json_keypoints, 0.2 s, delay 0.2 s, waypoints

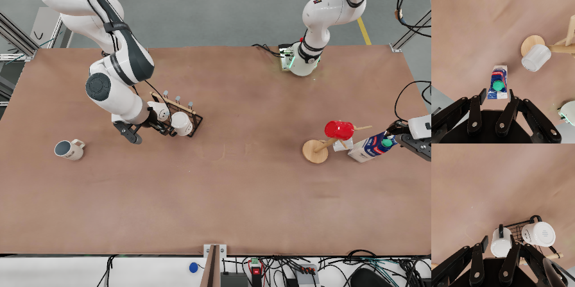R 484 -212 209, -13 15 -98, -67 -75 -3, 58. L 552 724 239, -15 13 -98, -65 -76 0, 61. Camera 823 31 938, -34 -2 -94, 0 100 -2
{"right": {"points": [499.6, -230.8, 327.0, 510.3, -183.2, 210.7, 458.4, -241.3, 208.2]}, "left": {"points": [569.5, 708.5, 356.6, 525.4, 693.5, 238.9, 578.5, 754.8, 239.0]}}

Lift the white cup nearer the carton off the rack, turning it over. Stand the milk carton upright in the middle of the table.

{"right": {"points": [489.0, -218.5, 260.5, 496.2, -174.1, 143.9, 449.9, -226.7, 142.0]}, "left": {"points": [572.8, 710.5, 323.4, 528.7, 693.0, 205.8, 579.9, 756.5, 205.5]}}
